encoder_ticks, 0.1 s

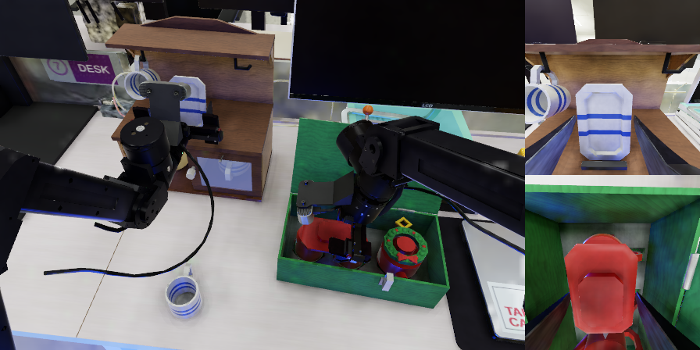R joints 26 116 92 -60 -10 -60, 360 -100 63, 2 20 -98, 100 -7 0, 84. L joints -14 111 56 58 -12 0, 532 205 199, 100 -4 5, -4 -100 0, 85. Camera -17 -6 607, 68 8 -72, 12 -99 0
2340,3373,3100,1370,1940,1366,84,1883,3313,2682,2710,1913,2053,85

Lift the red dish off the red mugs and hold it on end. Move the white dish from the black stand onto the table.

2340,3373,3100,1370,1940,1365,60,1883,3310,2683,2700,1913,2052,60
